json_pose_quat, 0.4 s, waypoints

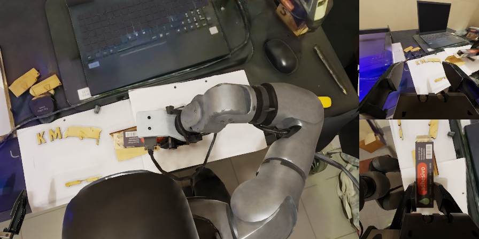R 190 -37 81, 7 47 -88, 98 -21 -4, 32. L 161 277 148, 88 -38 -28, -38 -92 4, 80. Camera 72 -39 736, 21 -7 -97, -28 -96 0
{"right": {"position": [0.190, -0.037, 0.081], "rotation": [0.169, -0.756, -0.606, -0.181], "gripper": 0.032}, "left": {"position": [0.161, 0.277, 0.148], "rotation": [0.133, 0.786, -0.144, 0.587], "gripper": 0.080}}

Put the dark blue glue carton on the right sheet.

{"right": {"position": [0.167, -0.200, 0.078], "rotation": [0.166, -0.768, -0.586, -0.200], "gripper": 0.029}, "left": {"position": [0.160, 0.277, 0.148]}}
